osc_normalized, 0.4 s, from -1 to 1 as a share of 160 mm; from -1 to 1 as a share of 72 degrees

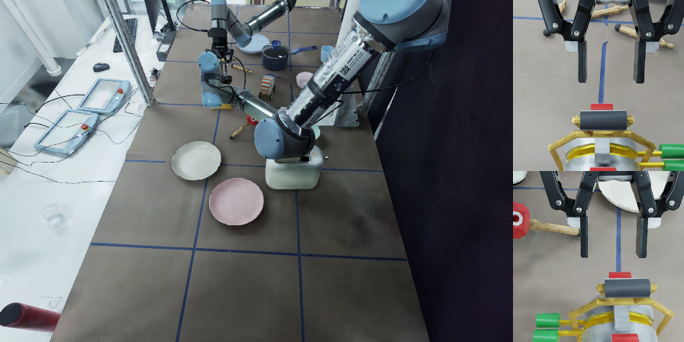R 589 -70 188, -2 62 -79, 100 3 0, 50. L 584 45 185, 3 -62 -79, -100 -5 0, 51. Camera 371 1121 1008, 1 -57 -82, -100 -4 1

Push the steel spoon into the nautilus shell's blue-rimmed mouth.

[-0.608, -0.284, -0.019, -0.006, 0.000, -0.317, -0.13, -0.584, -0.215, -0.136, -0.002, -0.001, -0.106, -0.13]
